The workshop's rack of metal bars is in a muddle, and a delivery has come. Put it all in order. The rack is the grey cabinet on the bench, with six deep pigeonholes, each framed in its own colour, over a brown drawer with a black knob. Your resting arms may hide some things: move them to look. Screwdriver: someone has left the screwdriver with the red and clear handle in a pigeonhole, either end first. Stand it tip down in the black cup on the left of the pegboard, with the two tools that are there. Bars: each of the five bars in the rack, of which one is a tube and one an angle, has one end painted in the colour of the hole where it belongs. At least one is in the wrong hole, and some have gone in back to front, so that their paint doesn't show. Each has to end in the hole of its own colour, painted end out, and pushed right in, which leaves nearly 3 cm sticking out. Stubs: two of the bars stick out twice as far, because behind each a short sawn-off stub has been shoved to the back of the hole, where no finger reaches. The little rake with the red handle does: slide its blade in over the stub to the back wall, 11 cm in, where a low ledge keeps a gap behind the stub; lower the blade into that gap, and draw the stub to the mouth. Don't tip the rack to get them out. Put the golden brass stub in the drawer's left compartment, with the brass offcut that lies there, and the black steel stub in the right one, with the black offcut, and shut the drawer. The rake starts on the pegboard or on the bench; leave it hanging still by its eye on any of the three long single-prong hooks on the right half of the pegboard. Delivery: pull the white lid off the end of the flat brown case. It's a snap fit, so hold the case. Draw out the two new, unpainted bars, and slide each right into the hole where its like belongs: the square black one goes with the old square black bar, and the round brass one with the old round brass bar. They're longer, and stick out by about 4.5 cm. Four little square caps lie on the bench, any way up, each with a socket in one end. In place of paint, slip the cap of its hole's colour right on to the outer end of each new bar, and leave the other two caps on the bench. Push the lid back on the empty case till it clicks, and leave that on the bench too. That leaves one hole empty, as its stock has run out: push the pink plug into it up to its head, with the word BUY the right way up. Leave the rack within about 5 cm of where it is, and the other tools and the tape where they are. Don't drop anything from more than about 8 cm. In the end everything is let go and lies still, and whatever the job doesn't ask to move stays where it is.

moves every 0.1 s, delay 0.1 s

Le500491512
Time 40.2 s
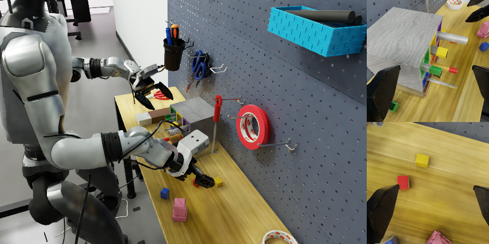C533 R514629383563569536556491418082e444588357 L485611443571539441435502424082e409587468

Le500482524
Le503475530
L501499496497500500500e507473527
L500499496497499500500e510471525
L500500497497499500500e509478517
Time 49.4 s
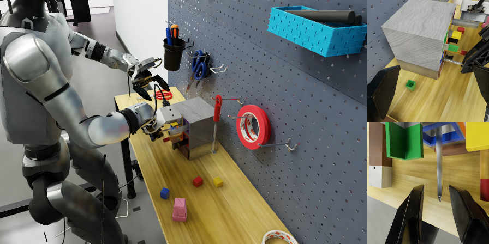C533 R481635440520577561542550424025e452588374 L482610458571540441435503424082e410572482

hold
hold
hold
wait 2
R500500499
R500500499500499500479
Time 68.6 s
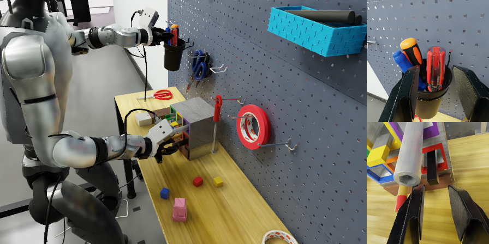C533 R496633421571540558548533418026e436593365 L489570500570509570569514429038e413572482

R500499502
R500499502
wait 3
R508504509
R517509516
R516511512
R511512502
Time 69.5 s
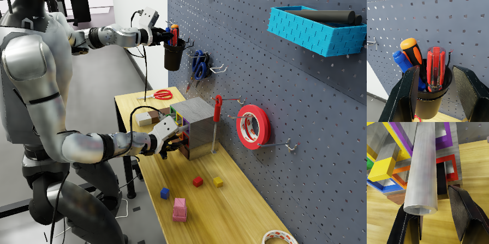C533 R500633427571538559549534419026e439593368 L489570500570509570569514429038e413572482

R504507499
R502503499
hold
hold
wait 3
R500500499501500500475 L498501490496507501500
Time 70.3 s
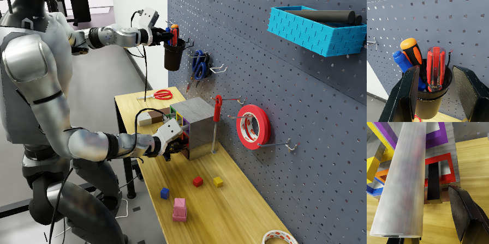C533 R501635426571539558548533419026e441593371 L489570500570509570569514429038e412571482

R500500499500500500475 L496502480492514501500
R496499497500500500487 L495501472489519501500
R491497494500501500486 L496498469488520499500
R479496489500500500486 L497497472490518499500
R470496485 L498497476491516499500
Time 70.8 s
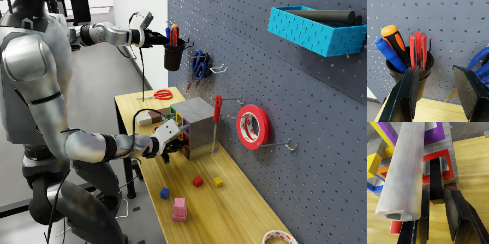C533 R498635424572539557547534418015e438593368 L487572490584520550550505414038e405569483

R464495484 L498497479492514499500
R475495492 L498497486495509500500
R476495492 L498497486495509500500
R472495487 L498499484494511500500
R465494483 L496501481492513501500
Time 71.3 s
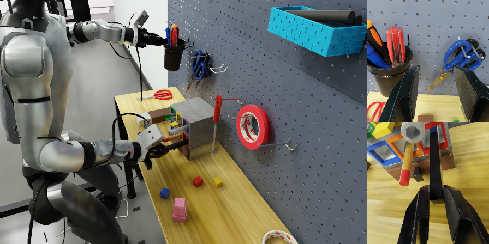C533 R485635416571541558547534418015e429592360 L486572483591524534535498406038e401567483

R477494491 L498499487495509500500
R484494496 L497499482494512500500
R486494495 L496501476492516501500
R475496493504496493490 L494502471489519502495
R470496494506492487490 L494501470488520501495
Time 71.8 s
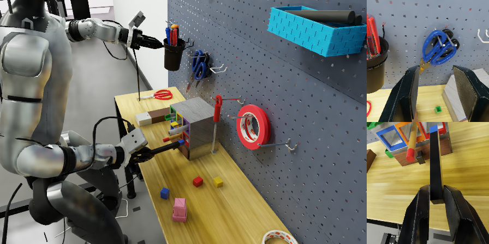C533 R476634411571538559548534419015e421590355 L484573474596527511515487402036e397566482

R471492496507489482490 L493501470488520501500
R474488498506488481490 L493502470488520501500
R482480501507487481490 L493502471488520502500
R487476502507487482490 L492503471488520502500
R493471503507487482490 L492504471488520503500
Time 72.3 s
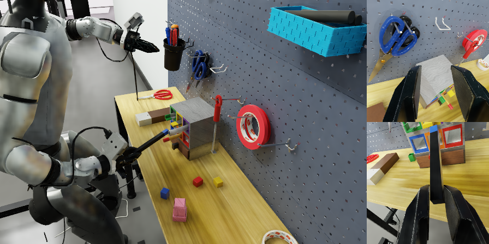C533 R468628411567513573569526432015e418589354 L481573461593527477485471405033e395565482

R497468504506488482490 L492504471488520503500
R501466504506489482490 L492504470488520503500
R502465504506489483490 L491504470488520503500
R502464504507489482490 L491504470488520503500
R502464503508489482490 L491505470488520504500
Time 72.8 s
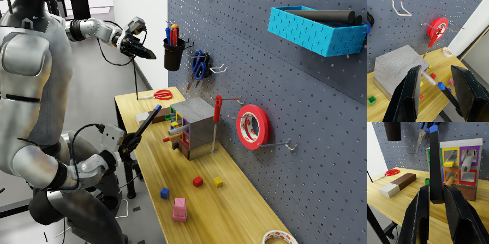C533 R469614413553490584585510448015e423589353 L478574448581523446459456420033e398565483

R502467502507490484490 L491505472488519504495
R503473500506492487490 L492505476490517504495
R503478500505494490490 L493504481492513503500
R502485499504497493490 L495503488495508502500
R501489498502498495490 L496503490495507502500
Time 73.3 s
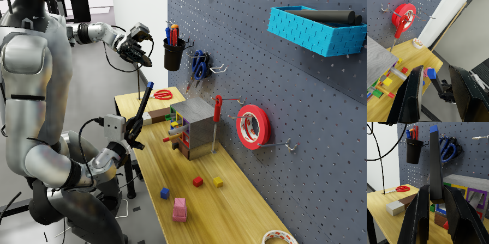C533 R470603415537473589592496460015e428589352 L475575439566517427444445437029e402567483

R501489498502498495490 L497501491495507502500
R502487499503497495490 L497501491495506502500
R503488499503498495490 L496501491496505502500
R502489498503498495490 L497501491496505501500
R501490499503498495490 L497500492496506501500
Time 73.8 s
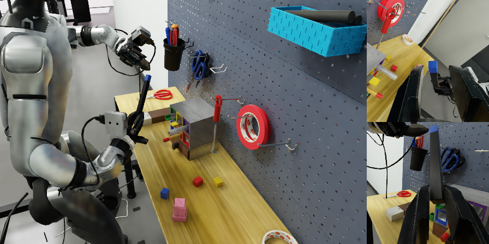C533 R470598415531469590593490465015e431588352 L474576435559514421440442445029e405568483

R502490498502498496490 L497500492496506501500
R502494498 L498500495497504501500
R501496498 L499500497
R501499499
R501500498 L499498498
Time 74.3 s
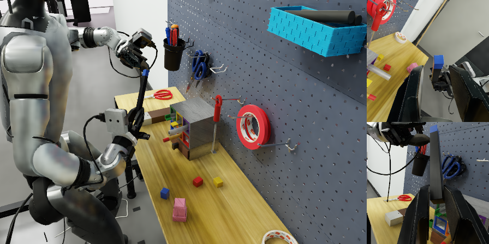C533 R470596415527466590593487467015e432588352 L473576434556512418438441449029e406569483

R501500498 L499498499
R501500498 L499498499
R501500498 L499498499
R501500498 L499498499
R501500498 L499498499
R501500498 L499498499
L500498499
hold
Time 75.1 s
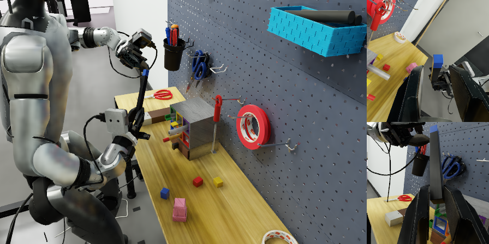C533 R471596415527466590594487467015e432588351 L473576433555512418438440450029e406569483

hold
hold
hold
hold
L502502494
L503503489500499500500
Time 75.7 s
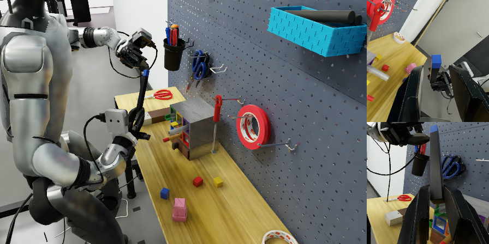C533 R471596415527466590593487467015e432588351 L473576433555511418438440450029e407570483

L503503488
L503503489
L504503491
L504503492
L504503493
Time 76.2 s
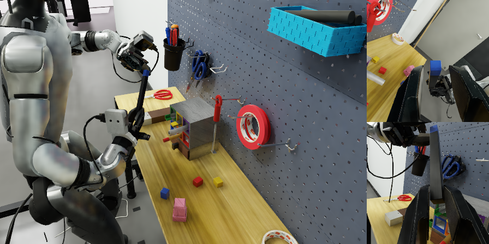C533 R471596415527466590593487467015e432588351 L475576428556511418438439450029e409573482

L504503493
L503503495
L502503496
L502502497
L501502497501500499471
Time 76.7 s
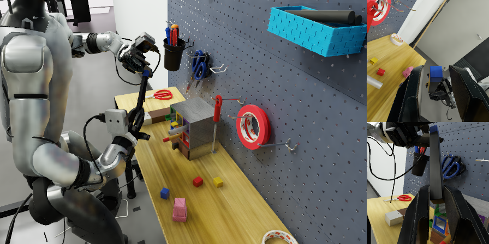C533 R471596415527466590593487467015e432588351 L476577426556511418438439450029e411574481

L501502499501500499471
L500501499501500499486
L499501499501500500489
L499501499501500500489
L499501499501500500489
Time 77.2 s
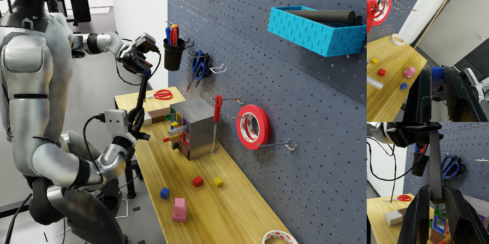C533 R471596415528466590593487467015e432588351 L477577426556511418438440449012e411574481

hold
hold
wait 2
R500500501501500500518
R500500501501500499518
R500500500500500500514
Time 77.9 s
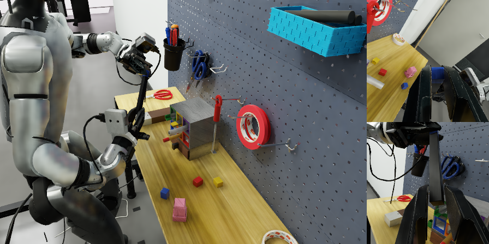C533 R471595415528464589593487466029e432588351 L476578426556513418438440449012e411574481

R501503499 L501498500
R500502499 L501498501
R500504500 L501498500
R500503500 L501498500
R496509486 L501498500
R492514473 L501498500
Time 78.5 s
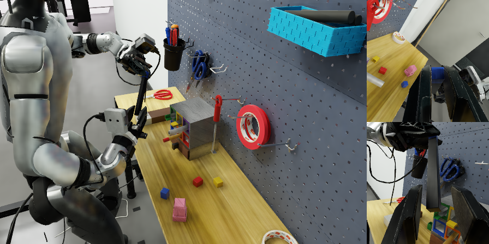C533 R470595414527464589593487467031e432588351 L476578426556513418439440449012e411574481

R493514472 L501498500
R497509484 L500504500505501494490
R499505493 L498511500511501489490
R499504497 L497516499516501486490
R499504498 L496518498517501485490
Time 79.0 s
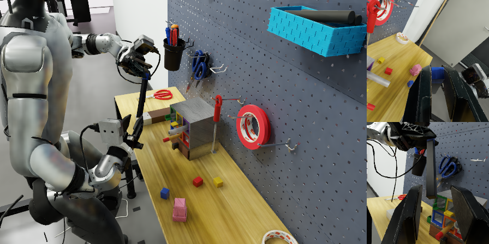C533 R469598408527464589593487466031e431588350 L476581426557517419433452443012e410574480

R499504498 L496517498517501484490
R498504499 L496517498517501485490
R498504499 L496516498517502485490
R498504499 L496516498517502485490
R499504499 L496517498518501484490
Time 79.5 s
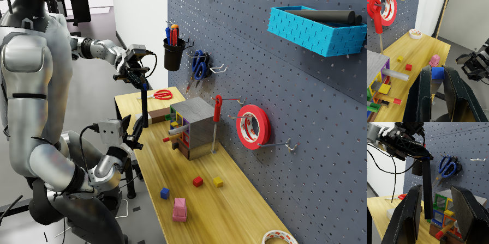C533 R469598407528464589593487466031e431588350 L474589426559525423425483436012e406576479

R499504499 L496517497518501484490
R499504499 L497517497517501484490
R499504499 L497517497517501485490
R499504499e495502502 L496517498517501485490
R499504499e494502502 L496518498517501485490
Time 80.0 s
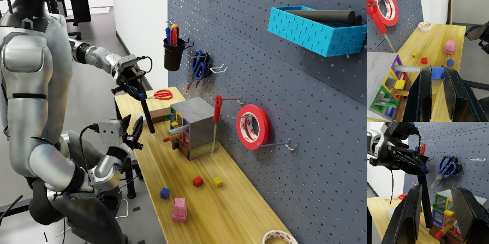C533 R468598407528464589593487466031e430588350 L472598425564531430424517438012e403577478

R500504498 L496518498517501485490
R500503499 L496518497517501485490
R499504500 L495518497518502485490
R499504500 L495517497517502485490
R499504499 L495517497517501485490
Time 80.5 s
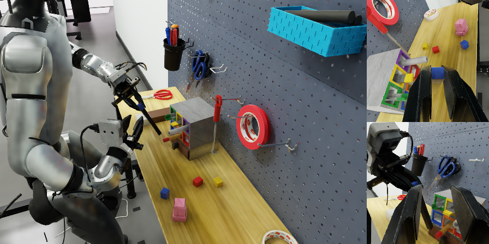C533 R469597407528463589593488465031e429588351 L471606425570534437429548448012e401578477

R499504499 L495518497517501485490
R499504499 L495518497517501485490
R499504499 L495518497517502485490
R499504499 L494518496517502485490
R499504499 L494518496517502485490
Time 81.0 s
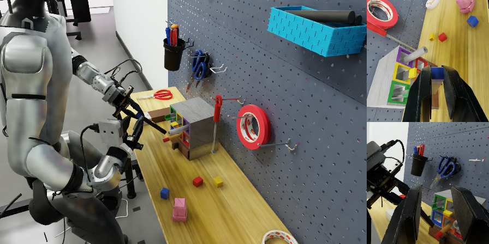C533 R469598407528464589593488465031e429588351 L469614425576534445442574466012e400580474

R499503500 L494518497517501485490
R499503500 L494518498517501485490
R499503499 L494518497517501485490
R500503499 L495518496517502485490
R500503499 L495518497518501485490
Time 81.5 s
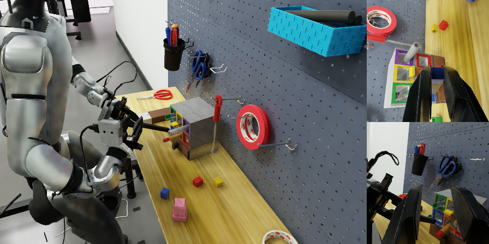C533 R469598407528464589593488466031e429588351 L468622425582530452460591488012e400584471

R500503499 L496518497518502485490
R500503499 L497516497516502486490
R500503499 L497514497514502488490
R500502499 L497511497512502490490
L497505497507501493490
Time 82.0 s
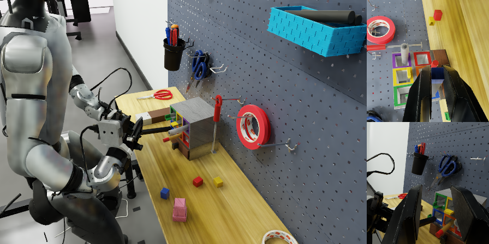C533 R469598407528465589593488466031e429588351 L468630425587526457477597511012e400587466

L497504496506501493490
L497504495506501493490
L497507495507502492490
L497507495508502492490
L497505495506502494490
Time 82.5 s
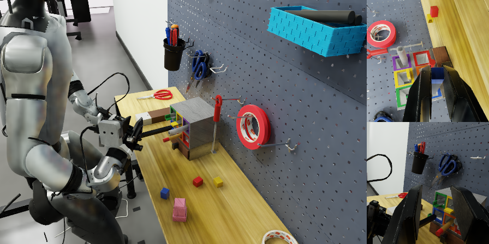C533 R469598407528465589593488466031e429588351 L468633426589523460485597521012e401589464

L497501495503502496490
L497499495501502497490
L497498494
L497498494
L497497493
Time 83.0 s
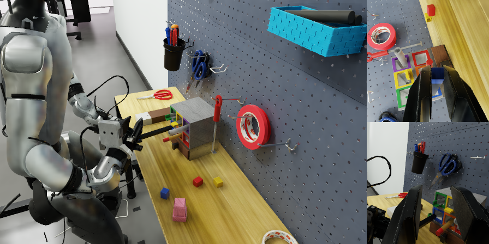C533 R469599407528465589593488466031e429588351 L468634426589522460487596525012e402590463

L498497493
L498498495
L498498496
L498498496
L498498496
L498498496
L498498496
L498498496
L498498496
L498499497
L499499498
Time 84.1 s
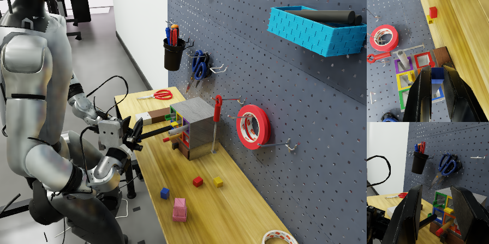C533 R469598407528465589593488466031e429588351 L468633425589521459489596525012e402590462

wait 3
L503500501
L506500503
L508500504500500501490
L506502505
L506502506
